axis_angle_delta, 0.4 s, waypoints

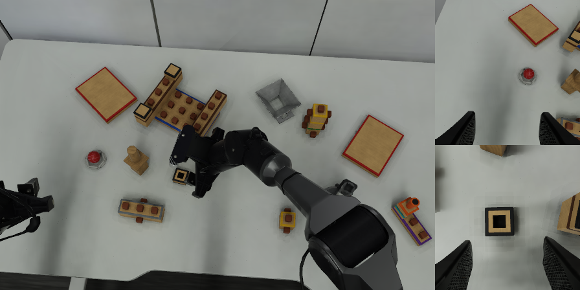R 353 67 60, 9 47 -88, 98 -19 0, 57. L 222 340 255, 67 9 -73, 15 -99 1, 51. Camera 28 -14 943, 40 4 -92, 9 -100 0

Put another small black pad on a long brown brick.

right position: -0.4 1.9 -1.7; rotation: 0.71 -0.43 0.56 1.8; gripper: 5.8
left position: 0.0 0.0 0.0; rotation: -0.47 0.18 -0.86 0.1; gripper: 5.2
